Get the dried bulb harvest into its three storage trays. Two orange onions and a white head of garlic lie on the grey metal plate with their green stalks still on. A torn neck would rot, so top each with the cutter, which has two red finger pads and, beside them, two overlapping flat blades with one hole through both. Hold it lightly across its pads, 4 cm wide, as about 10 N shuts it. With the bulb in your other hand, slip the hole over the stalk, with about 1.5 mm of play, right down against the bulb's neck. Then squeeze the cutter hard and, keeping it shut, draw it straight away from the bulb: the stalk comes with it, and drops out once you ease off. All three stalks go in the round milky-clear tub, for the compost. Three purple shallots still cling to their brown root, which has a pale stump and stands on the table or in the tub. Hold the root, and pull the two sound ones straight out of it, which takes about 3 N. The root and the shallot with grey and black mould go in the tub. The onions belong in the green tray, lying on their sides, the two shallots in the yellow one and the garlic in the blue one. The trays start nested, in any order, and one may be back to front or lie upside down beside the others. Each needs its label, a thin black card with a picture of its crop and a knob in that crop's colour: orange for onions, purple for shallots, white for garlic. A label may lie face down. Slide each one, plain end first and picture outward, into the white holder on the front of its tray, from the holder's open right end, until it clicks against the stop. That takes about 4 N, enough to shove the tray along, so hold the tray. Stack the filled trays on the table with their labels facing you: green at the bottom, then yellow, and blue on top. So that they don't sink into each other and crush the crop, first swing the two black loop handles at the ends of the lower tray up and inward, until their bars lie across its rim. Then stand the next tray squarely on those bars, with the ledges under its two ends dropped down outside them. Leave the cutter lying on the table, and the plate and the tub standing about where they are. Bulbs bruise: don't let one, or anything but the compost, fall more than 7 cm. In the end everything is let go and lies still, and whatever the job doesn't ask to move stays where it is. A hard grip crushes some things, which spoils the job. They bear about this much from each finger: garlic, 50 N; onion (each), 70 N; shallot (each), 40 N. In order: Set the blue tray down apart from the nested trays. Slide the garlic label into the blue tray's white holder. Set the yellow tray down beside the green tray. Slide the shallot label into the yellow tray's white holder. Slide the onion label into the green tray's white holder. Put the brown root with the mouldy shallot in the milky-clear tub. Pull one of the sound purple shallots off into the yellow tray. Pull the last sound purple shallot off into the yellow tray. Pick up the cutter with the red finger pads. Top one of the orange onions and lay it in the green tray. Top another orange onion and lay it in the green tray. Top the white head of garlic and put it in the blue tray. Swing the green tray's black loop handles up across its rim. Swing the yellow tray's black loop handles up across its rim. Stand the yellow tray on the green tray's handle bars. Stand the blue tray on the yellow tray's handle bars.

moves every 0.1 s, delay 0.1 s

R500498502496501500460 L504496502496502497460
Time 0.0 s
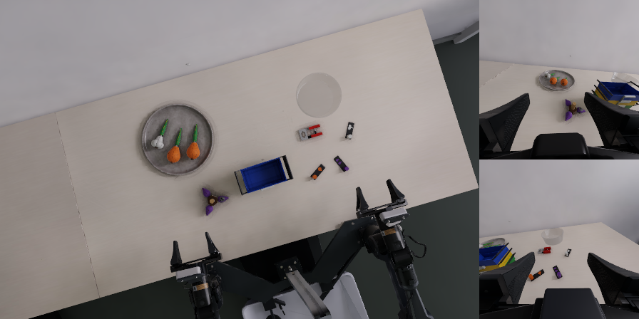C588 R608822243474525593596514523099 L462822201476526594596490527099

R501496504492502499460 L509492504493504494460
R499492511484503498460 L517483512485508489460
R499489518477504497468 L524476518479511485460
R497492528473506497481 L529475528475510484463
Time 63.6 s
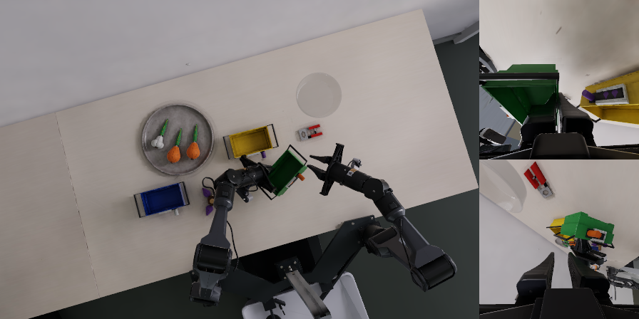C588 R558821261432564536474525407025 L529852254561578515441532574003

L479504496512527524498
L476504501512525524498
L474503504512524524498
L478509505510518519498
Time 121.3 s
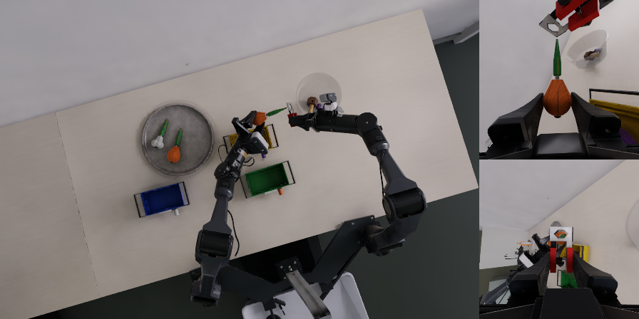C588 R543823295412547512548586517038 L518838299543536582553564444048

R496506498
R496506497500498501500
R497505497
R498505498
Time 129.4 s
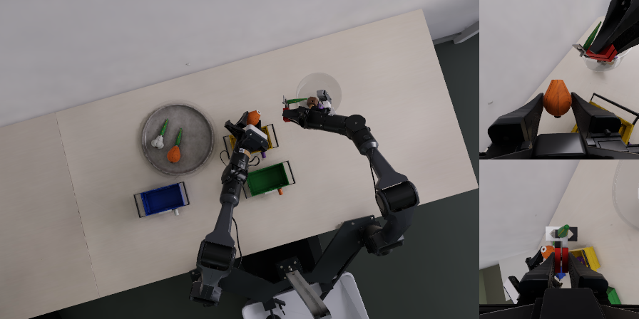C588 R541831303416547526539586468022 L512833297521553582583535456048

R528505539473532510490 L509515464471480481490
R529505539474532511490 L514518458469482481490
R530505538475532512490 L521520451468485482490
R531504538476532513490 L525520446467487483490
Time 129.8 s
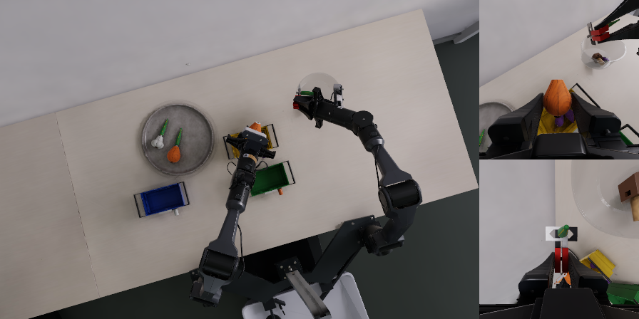C588 R550832314423549540512574434022 L516838284518574565595503470048

R532504536476532514490 L529520440466489484490
R533503534477531515490 L531519435465490484490
R528503528482525512490 L532516432464492486490
R522503523487520510490 L532514429464493487490
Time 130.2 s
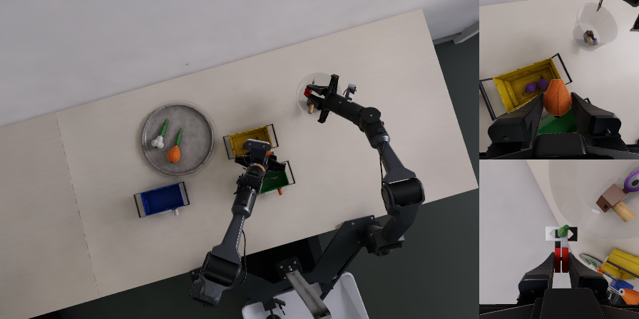C588 R560833323431550552478554419022 L526844264526590536597477487048

R512503515493512505514 L525511440470496491490
R506503510497507502514 L519507452477497493490
R502502507499504501509 L509504471487499497490
R502502506 L503503484493500499490
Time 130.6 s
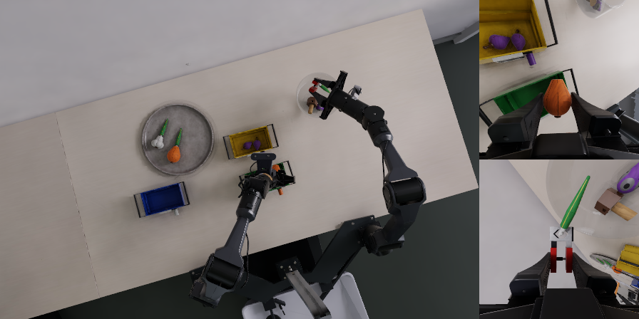C588 R563833326433550555468548418037 L533846249534593513594466500048

R501502506 L499502491497501500490
R501503506 L499502493
R501502505 L499502494
R500501503 L499502495
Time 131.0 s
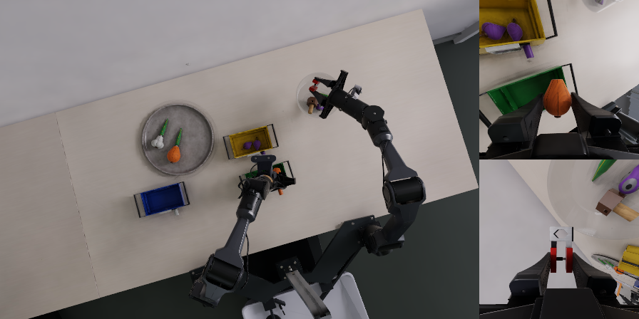C588 R563833327434550556467548419037 L533846248534593512594465501048

L499501495
L499501496
L499501498
hold
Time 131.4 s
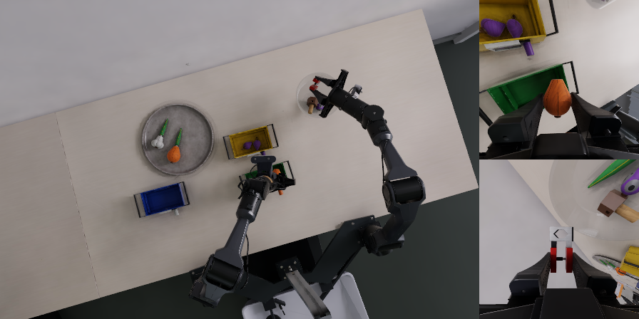C588 R563833327435550557466548419037 L533847247534593511594466501048

hold
hold
L500505500
L500510500500501501490
L500519501
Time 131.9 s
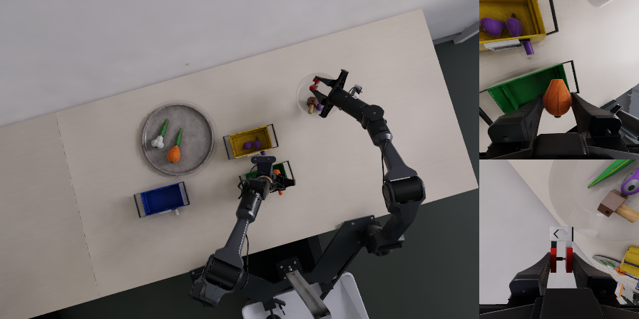C588 R563833327435550557466548419037 L533847246534594510594466501048

L501528502
L500535502
L500538502
L501533503
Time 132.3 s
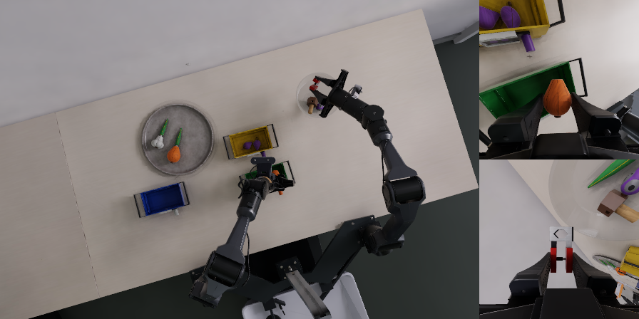C588 R563833327435550557466548419037 L532856246533594510594467500048

L501528503
L501520503
L501514503
L501509502
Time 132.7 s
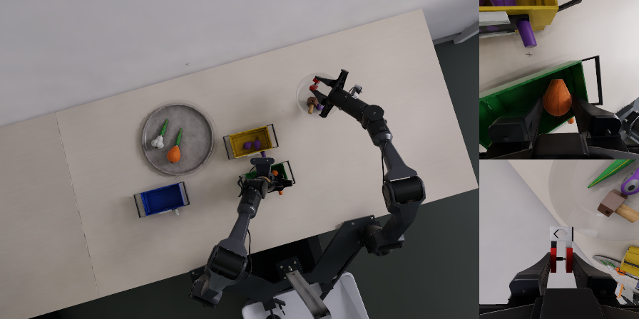C588 R563833327435550557466548419037 L533862246533594510594466500048

L500507502
L500506502500500500514
L500506501500500501506
L500505501
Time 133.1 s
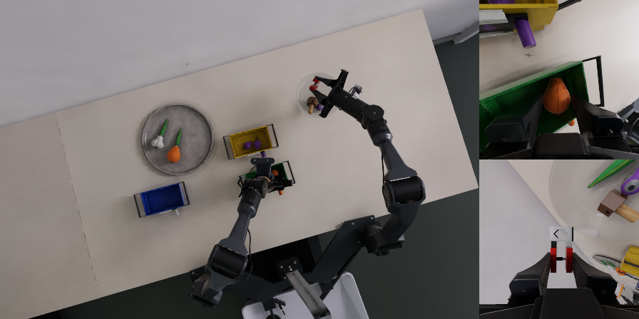C588 R563833327435550557466548419037 L533863246534594510594466499056

L500505502
L499505502
L499503502
L500501502
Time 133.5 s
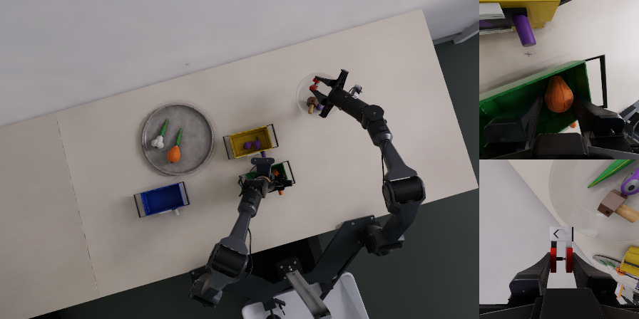C588 R563833327435550557466548419037 L533864246533594510594467499053

hold
hold
L498495501
L496492501500499500500
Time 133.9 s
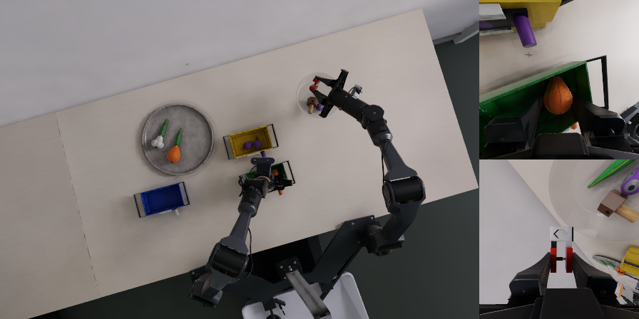C588 R563833327435550557466548419037 L533864246533594510594467499053

L494482499
L493471498
L491460500
L488453501501500499500
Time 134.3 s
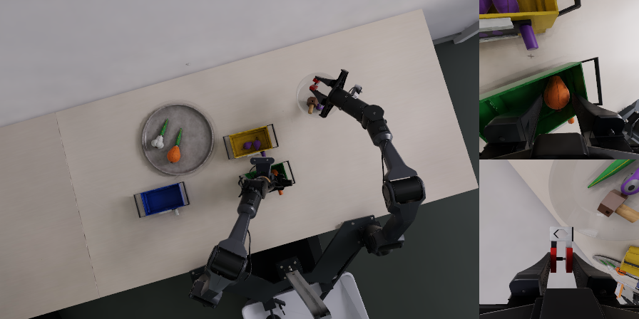C588 R563833327435550557466548419037 L532858246533594511595467499053

L478456512504501500507
L468460523506502502507
L454469534509503504500
L443475540511505507500
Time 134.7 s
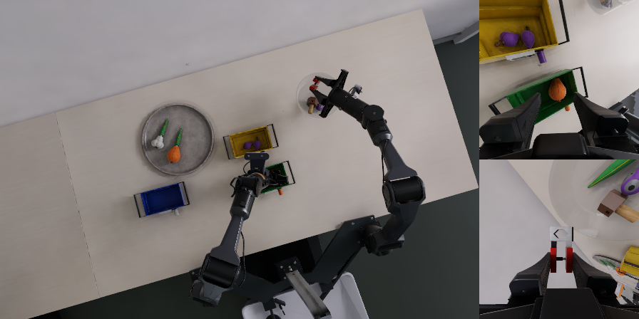C588 R563833327435550557466548419037 L523846253532594516595468497059

L435482538510506508500
L431486536509506510500
L428494529506506511500
L426499523504506511500
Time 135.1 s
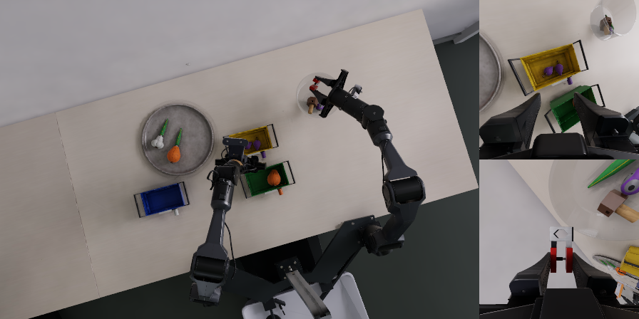C588 R563833327435550557466548419037 L501840267524594526597478489059

L424504516501505511500
L422506511500505511500
L422510504498505511500
L422513499497506511500
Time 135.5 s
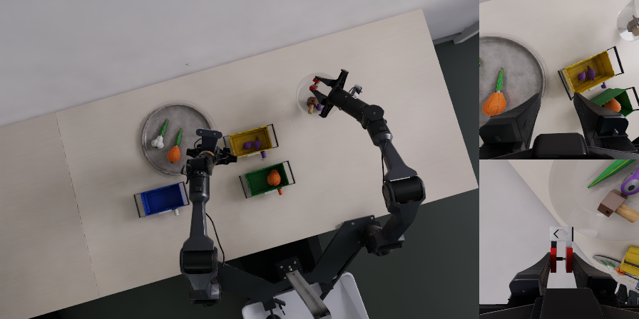C588 R563833327435550557466548419037 L476842272514595527598490484059

L424516492494506510500
L425519487493505509500
L432522483492505507500
L440525481492504506500
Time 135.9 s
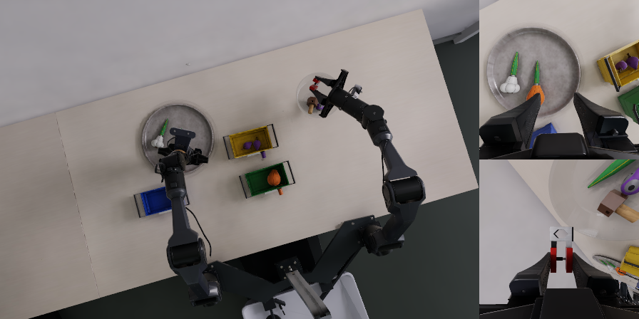C588 R563833327435550557466548419037 L451848270505598521598499479059

L460522485493504503500
L476519489495503502500
L489510494497502500500
L496504496
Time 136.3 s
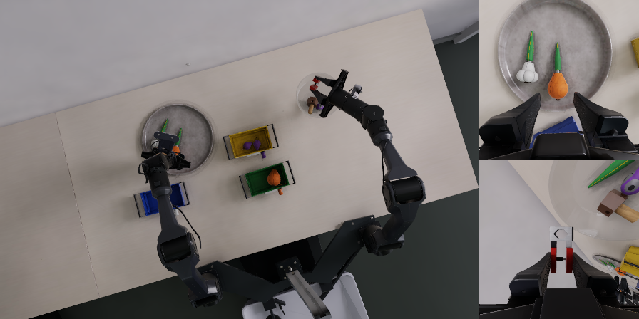C588 R563833327435550557466548419037 L441855266503599515597501477059

L499501498
L499500498
L499499498
L499499498
hold
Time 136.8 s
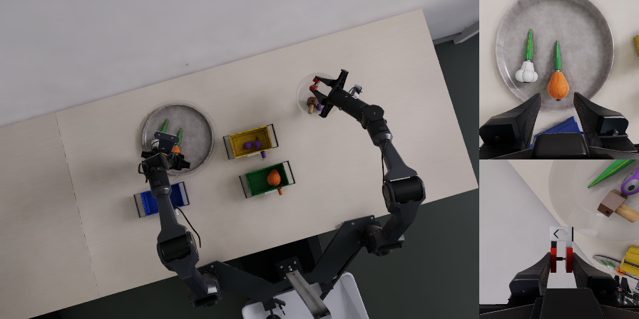C588 R563833327435550557466548419037 L441855266503599515597501476059

hold
hold
hold
hold
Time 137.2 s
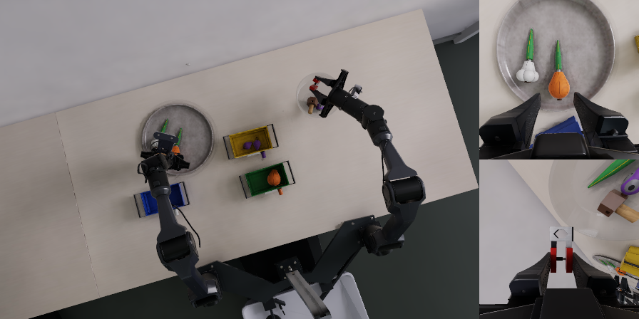C588 R563833327435550557466548419037 L440855266503599515597501476059

L503503502
L504507503
L505515505500499500500
L506522505
L505525506
L505524506
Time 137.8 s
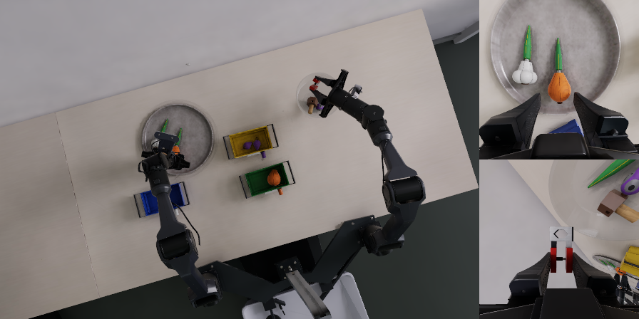C588 R563833327435550557466548419037 L440860267503599514597501476059

L505519503
L505514502
L505509501
L504505501
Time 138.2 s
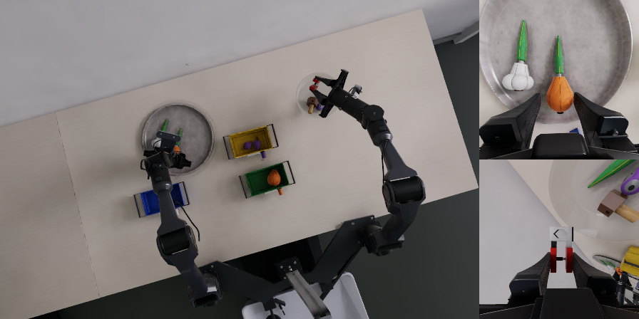C588 R563833327435550557466548419037 L441864268503599514597501476059

L504504500
L504504500
L504504500499500500480
L504503500499500500480
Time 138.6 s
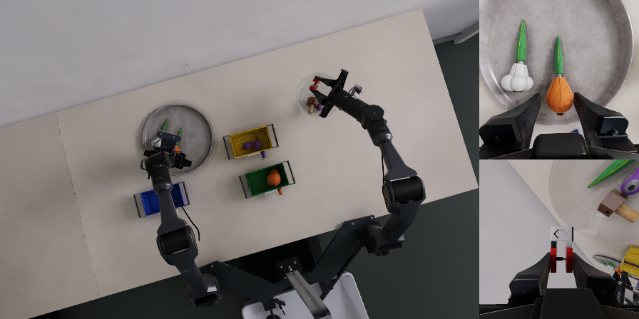C588 R563833327435550557466548419037 L441865268503599514597501476050

L503502500499500500490
L502502500500500500492
L502502500500500500493
L501502500499500500493
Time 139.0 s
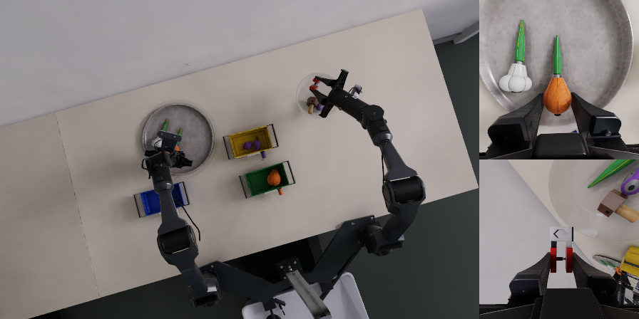C588 R563833327435550557466548419037 L442865268503599514597501477048

R492496492502495499500
R485492484504490498500
R473482467508481496500 L500496499
R462474451512473495500 L500490499
R457470438515468495500 L505479500501503499490
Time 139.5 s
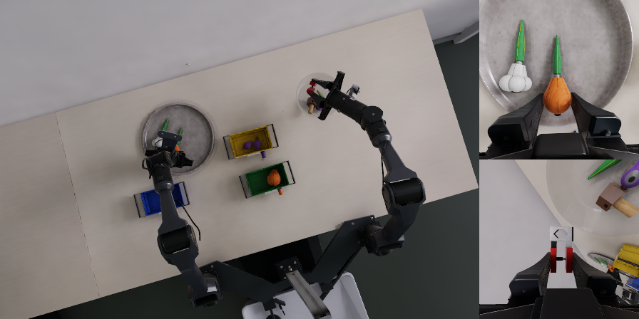C588 R557829321428548550479554418037 L442865268503599514597500477048

R458470432516466495500 L509467503502506499490
R463471429517466495500 L527460508506515497490
R467473427517466495500 L544455514510523495490
R473475424518466496500 L559455517514530494490
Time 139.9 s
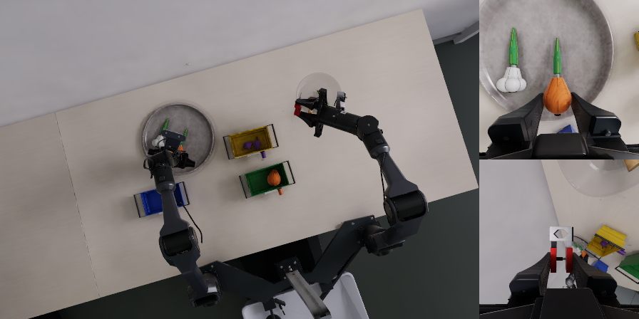C588 R544819300415544529510568427037 L450858269508599514594497465048

R477477422517466497500 L567456517516533493490
R480483429515470499500 L569456513518534493490
R481487437513474499500 L570456510519534492490
R484495457509483500500 L569455506520533493490
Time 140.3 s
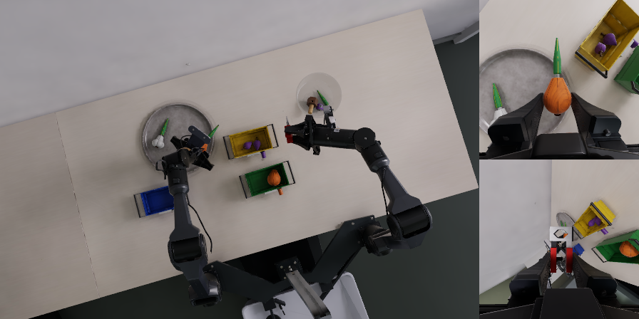C588 R536811278410543507533578447037 L473847273525594524574497432048

R488500474505490500500 L568454504521533493490
R494502487502496500500 L566453501522532494490
R498501493 L564452499523530494490
R500501495 L550458498520523495490
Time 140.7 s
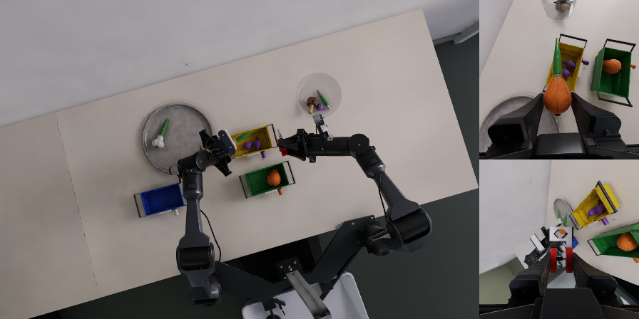C588 R533811272410543501537580453037 L496836274542586529544509411048

R501500496 L536465498516517496490
R501500497 L518476499511509497490
R500499498 L505483501507504498490
L499486502504501499490
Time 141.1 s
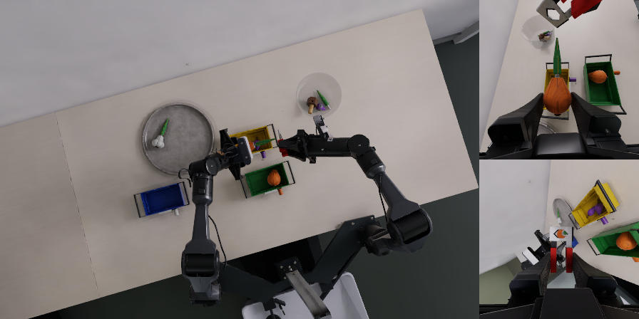C588 R533812271410543501537580453037 L506830272550581531530518406048

L498487502504500499490
L498487502503499499490
L498487503503499499490
L498489502503499499490
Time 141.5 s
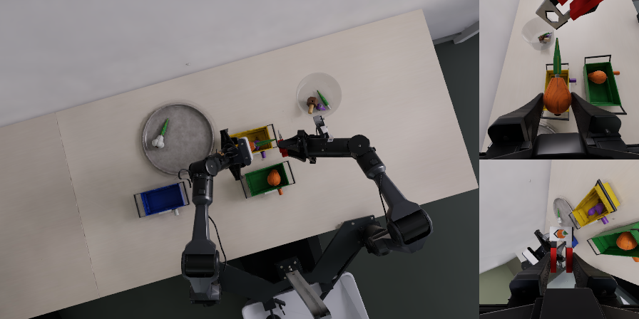C588 R533811271409542501537580453037 L506829273551580532530519406048

L497492502
L498495502
L498498501
hold
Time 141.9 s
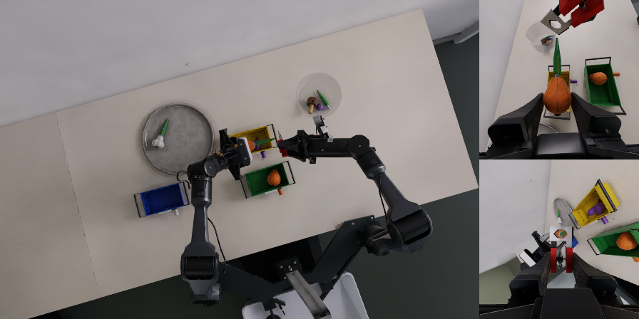C588 R533811271409542501537580453037 L506827273551579534531520407048

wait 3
R501503500
R501506501500500502500
R501508501499500503500
R498508501
R495508500
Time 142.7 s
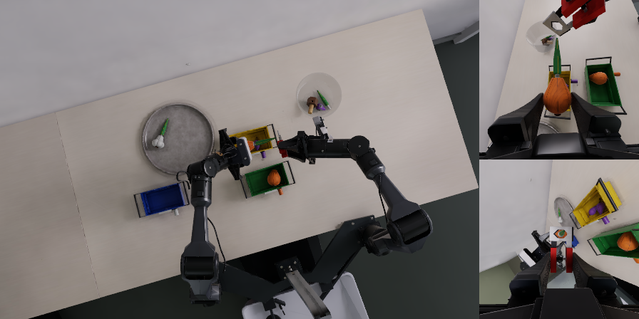C588 R533812271408540502535582454037 L505827273551579534531520407048

R495508499
R497507500
R498507500
R499506500
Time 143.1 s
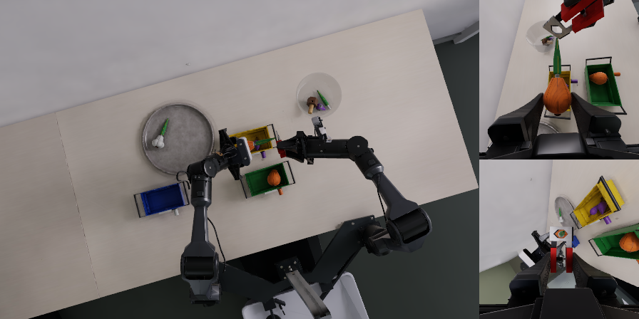C588 R532813271408539502534582454037 L505827273551579534531520407048

R499506500
R500506501
R500506501
R500505501
R500503500
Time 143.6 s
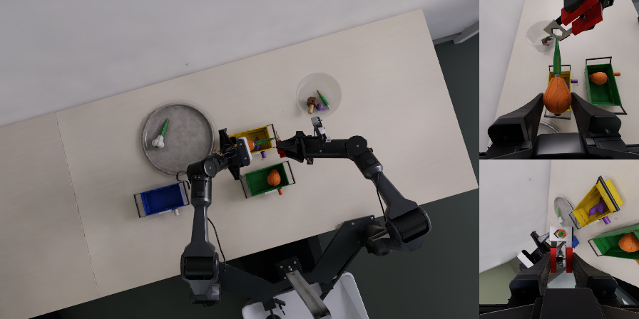C588 R532814271408540501535581453037 L505827273551579534531520407048

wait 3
R498500500
R496501499500500501500
R491502498
R486502497
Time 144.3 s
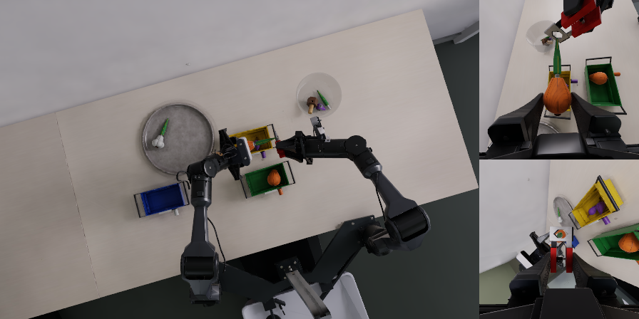C588 R531814270408539501534581453037 L505827273551579534531520407048

R482503496
R481503496
R481501496
R480500497
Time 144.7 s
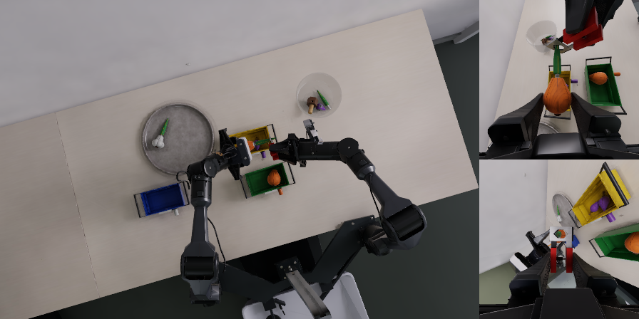C588 R525817268408540501535580452037 L505827273551579534531520407048

R480499498
R480499498
R485499499
R487499498
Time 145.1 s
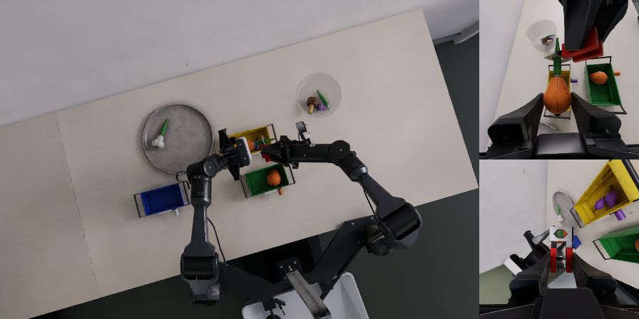C588 R520818267408540501534581452037 L505827273551579534531520407048

R487499498 L502499501
R488499498 L502499501
R491498499 L502499501
R492498499
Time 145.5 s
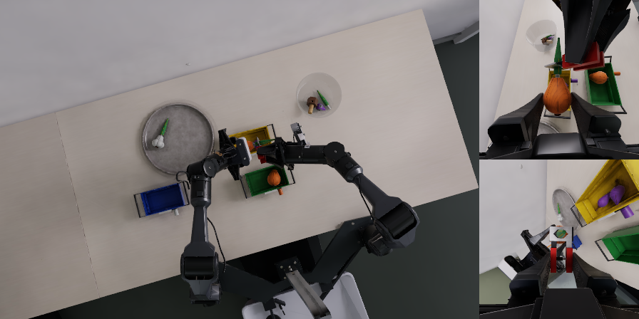C588 R516818266408540501534581452037 L505827273551579534531520407048

R491498499
R490499499
R490499499
R491498499
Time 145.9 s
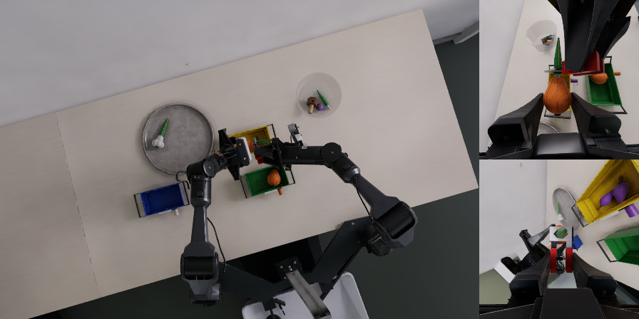C588 R514818266408540502534581452037 L505827273551579534531520407048

R494498499
R496498499
R498496501501500501464
R498496501501500501464
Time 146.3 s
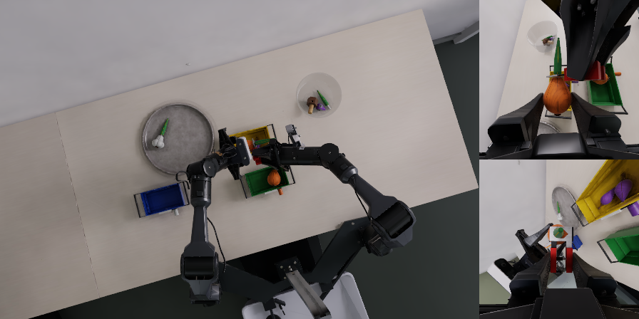C588 R513818266408539502534581452023 L505827273551579534530520407048

R499498500500499500478
R499499499500499500479
R499499499500499500479
R499499499500499500479
hold
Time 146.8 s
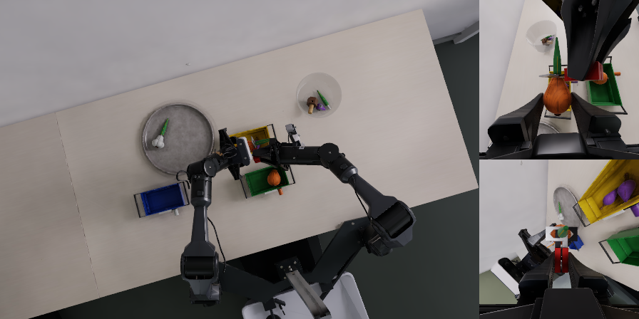C588 R513818266408539502534581453022 L505827273551579534531520407048

hold
hold
hold
hold
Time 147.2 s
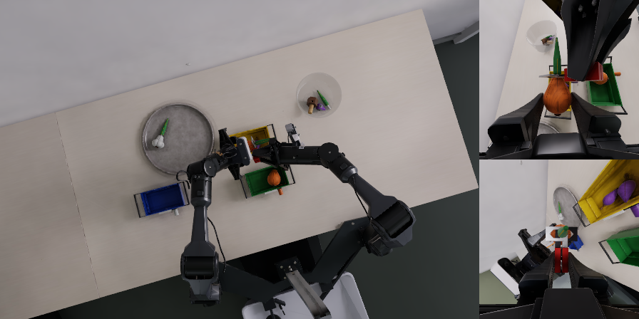C588 R513818266408539502534581453022 L505827273551579534531520407048

hold
R504498501
R509498502
R512497502
R514497503
R515497503
R515497503
